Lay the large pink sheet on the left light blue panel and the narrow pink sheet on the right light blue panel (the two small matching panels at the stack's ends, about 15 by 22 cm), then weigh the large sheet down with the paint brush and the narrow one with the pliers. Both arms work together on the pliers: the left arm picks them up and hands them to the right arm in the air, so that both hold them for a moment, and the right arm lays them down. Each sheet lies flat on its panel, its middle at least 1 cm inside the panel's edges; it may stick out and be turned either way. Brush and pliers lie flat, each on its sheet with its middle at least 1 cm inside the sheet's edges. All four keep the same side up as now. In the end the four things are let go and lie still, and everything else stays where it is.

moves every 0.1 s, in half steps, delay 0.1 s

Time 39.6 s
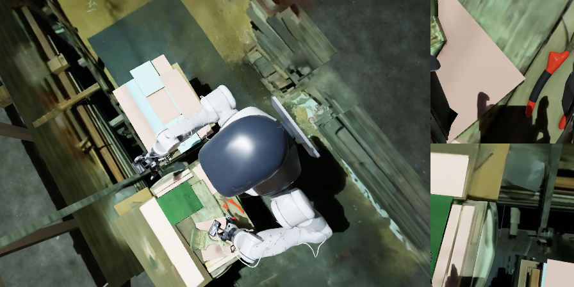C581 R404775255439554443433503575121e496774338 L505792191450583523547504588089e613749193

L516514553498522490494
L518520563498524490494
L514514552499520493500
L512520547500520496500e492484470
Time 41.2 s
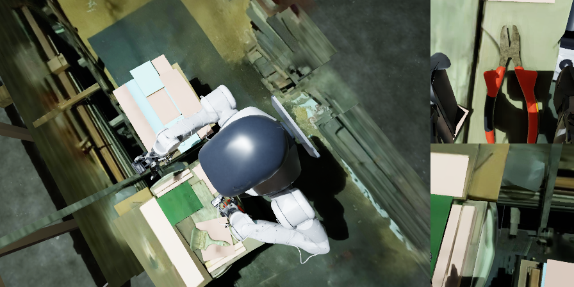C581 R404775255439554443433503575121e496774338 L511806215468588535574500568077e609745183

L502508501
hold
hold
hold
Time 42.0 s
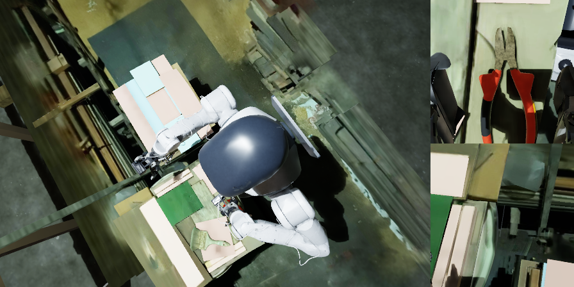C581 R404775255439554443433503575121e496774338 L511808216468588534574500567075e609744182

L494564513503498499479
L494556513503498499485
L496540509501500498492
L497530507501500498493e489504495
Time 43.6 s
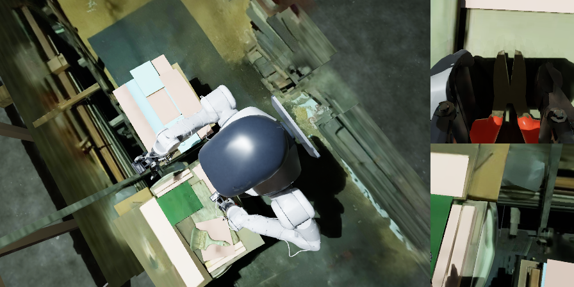C581 R404775255439554443433503575121e496774338 L508828218467588534573501569046e604750185

L505504498
L505504498
L505506498
L505506498
L505504498
L505504498
L505506498
L505506498
L505504498
L505504498
L505500498
L505494498
L503494499501500498460
L500496500502500501460
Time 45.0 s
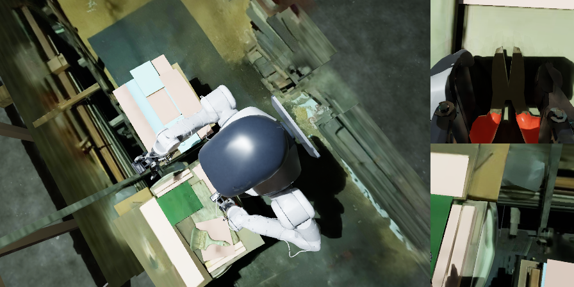C581 R404775255439554443433503575121e496774338 L509828218468588534573500569039e604750184

L498498499500500500469
L500500500500500500474
L500500500500500500474
L500500500500500500474
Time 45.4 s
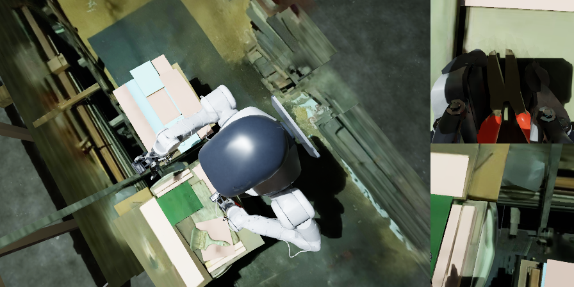C581 R404775255439554443433503575121e496774338 L509828218468588534572500569027e604750184

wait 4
L503472499
L502444501
L487432501
L478436501
L450458500498496504490
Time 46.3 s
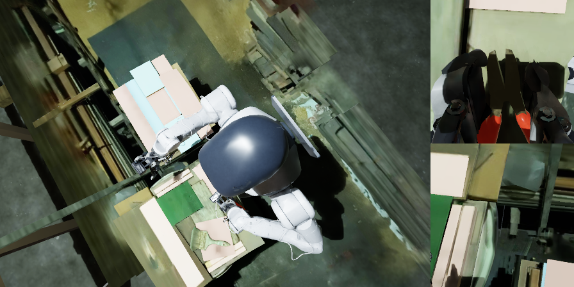C581 R404775255439554443433503575121e496774338 L509819218469589535572498569027e604749183

L428478501498494504490
L432488505
L433492503501496503490
L427496502501496503490
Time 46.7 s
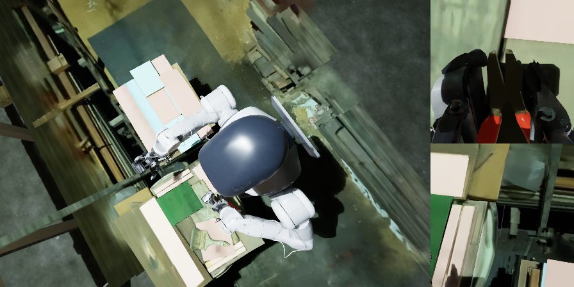C581 R404775255439554443433503575121e496774338 L497815218467589533570500571027e595755184

L421496504501494503490
L450496504
L450496504500498500490
L437500503500496500490
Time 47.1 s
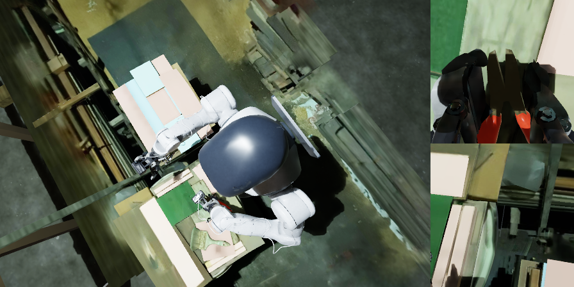C581 R404775255439554443433503575121e496774338 L485815219466589532568500573027e584760187

L421494504501494503490
L451498502
L448496503499496502490
L436498502e438500496
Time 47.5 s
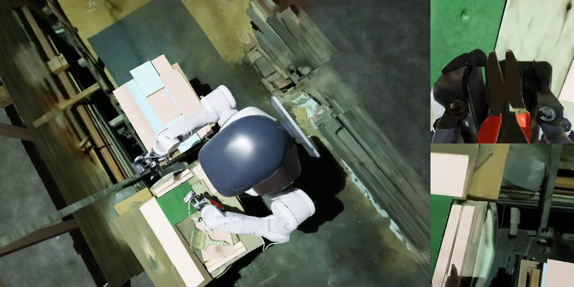C581 R404775255439554443433503575121e496774338 L474815219465589531565500576027e573763189

L423494505501496503490e427496496
L450496500
L450496504500496500490
L437498505
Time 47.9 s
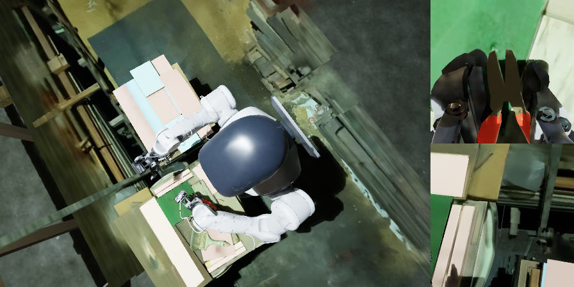C581 R404775255439554443433503575121e496774338 L462815219464588530563500578027e562763189

L423494505499496502490
L451496502
L450498504501496503490
L436500502502494501490e441482504
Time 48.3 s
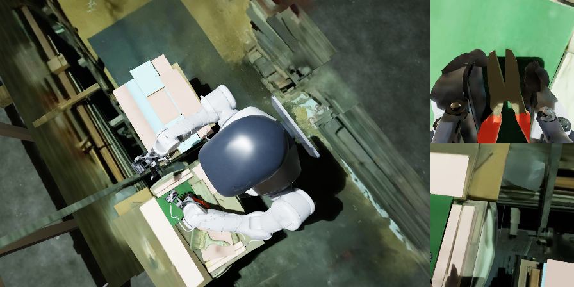C581 R404775255439554443433503575121e496774338 L451815220463589528561500579027e551762192

L426496504500494500490e431478507
L436510500
L453522503499498502490
L471522500
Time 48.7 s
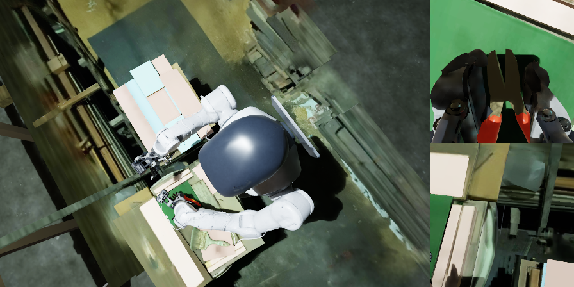C581 R404775255439554443433503575121e496774338 L438817220462588527558500582027e541759194

L486522502
L495522502
L501522503
L500516504
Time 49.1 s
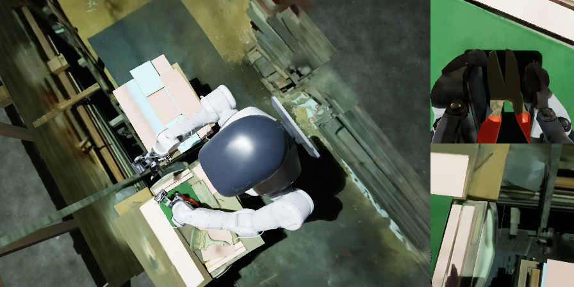C581 R404775255439554443433503575121e496774338 L435823220462588526557500582027e538758195

L499514506
L500512504
L500510504
L498510504
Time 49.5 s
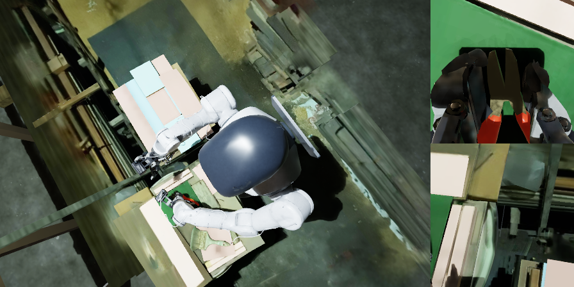C581 R404775255439554443433503575121e496774338 L435826220462588526557500582027e537758196

L499510506
L498506504
L498500504
L498496504
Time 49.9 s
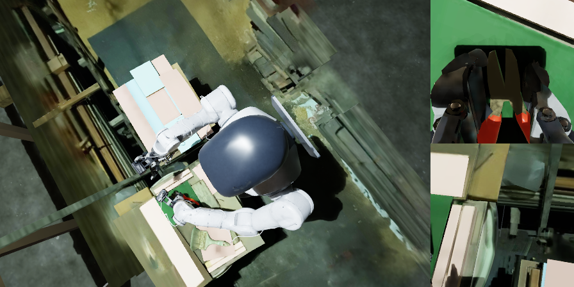C581 R404775255439554443433503575121e496774338 L436828220462589527557500582027e537758196

L498496504
L498496504
L498496504
L498496504
L498496504
L497496501
hold
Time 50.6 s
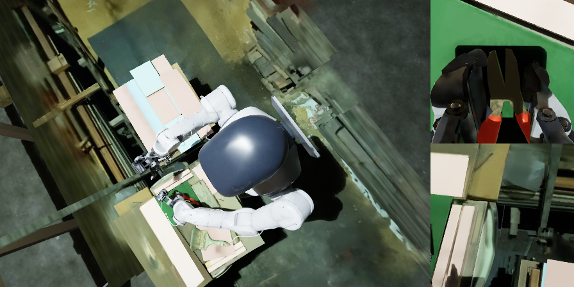C581 R404775255439554443433503575121e496774338 L435828220462588527558500582027e537758196

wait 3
L499500502500500500525
L499500502500500500525
L500500500500500500521
L503502499500500500505
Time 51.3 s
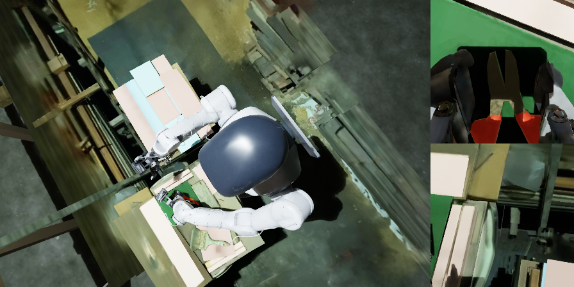C581 R404775255439554443433503575121e496774338 L435827220462588527558500581048e537758196

hold
L503504499
L503504499
L503470499
L503438497
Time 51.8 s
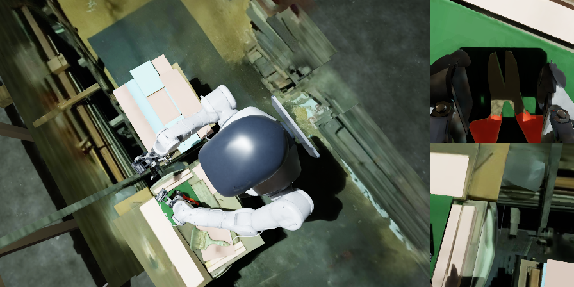C581 R404775255439554443433503575121e496774338 L435826221462588527558500581051e537758196

L505426489501496503500
L514434478501494503500
L532460462501490503500
L544480450502486505500
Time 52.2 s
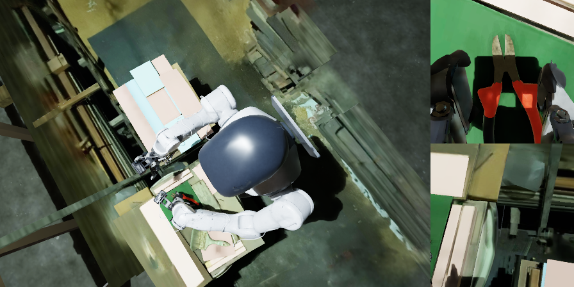C581 R404775255439554443433503575121e496774338 L438812218461588527557501582051e541759193

L547496453501488503500
L546498455501488503507
L550498452502488505507
L553502445502486505500
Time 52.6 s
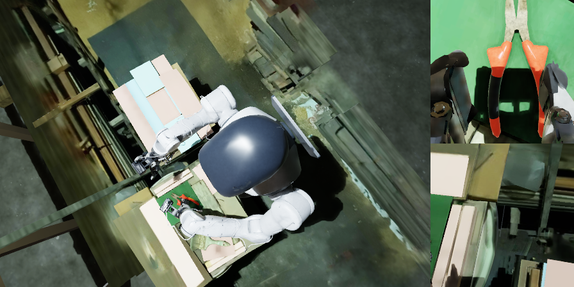C581 R404775255439554443433503575121e496774338 L446810209456586525551502586055e552761188

L536504463501490503500
L536502463501490503500
L546500455503488503500
L557502442501486503500
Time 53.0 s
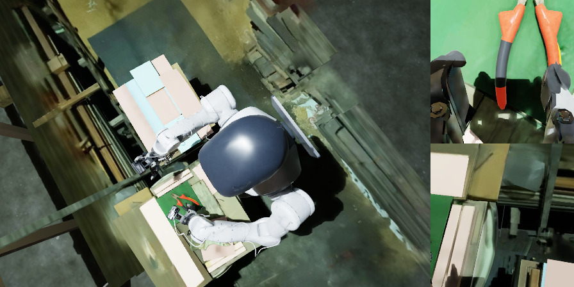C581 R404775255439554443433503575121e496774338 L454809201451584523546503589057e564761185

L536502463499490502500
L536502463501490503507
L545500454503488503507
L556502439501486503500
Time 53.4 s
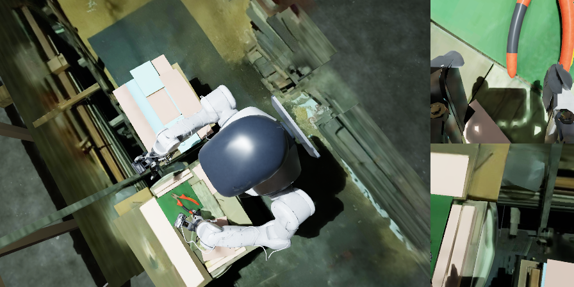C581 R404775255439554443433503575121e496774338 L462809193447583520540503592061e574759182

L536502463501492503500
L539504462499490502500
L546500455500488504500
L556502444501486503500
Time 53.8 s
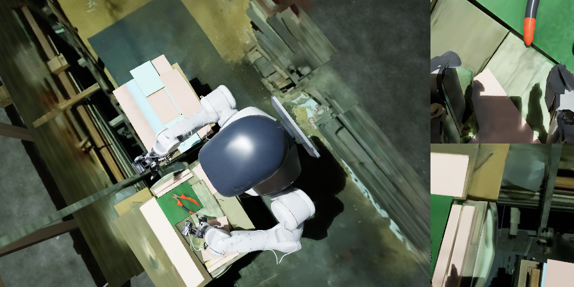C581 R404775255439554443433503575121e496774338 L470808184444581517534504594063e584756180

L539504462502490501500
L537502462501490503507
L547500453500490504507
L557502442499488502500
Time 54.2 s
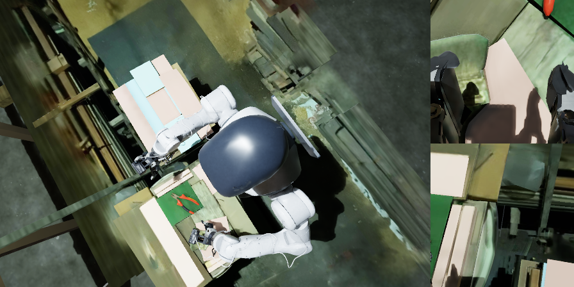C581 R404775255439554443433503575121e496774338 L478807176440579514528504596067e594752180

L538504464500492500500e533488508
L538502464501492503500e535488511
L548500456502490505500
L557502446499488502500
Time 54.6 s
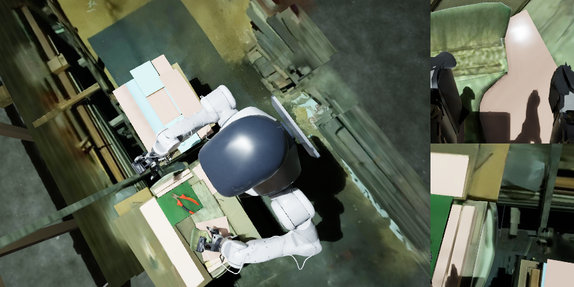C581 R404775255439554443433503575121e496774338 L486807167437577511521504598070e602748180

L540504465500492500500
L532502473502494501507
L532502473502494501507
L532504468500492500500
